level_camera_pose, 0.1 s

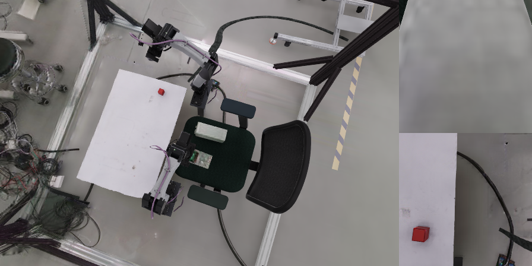R -263 1069 622, -48 87 13, 27 0 96, 90. L -59 1191 68, 27 96 -3, 35 -7 93, 77. Camera 1391, -1 99 16, 100 1 0
R434767405452587513527500596090 L485798267527596497535493593077

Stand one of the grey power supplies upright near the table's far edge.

L467784271518598509539484591036
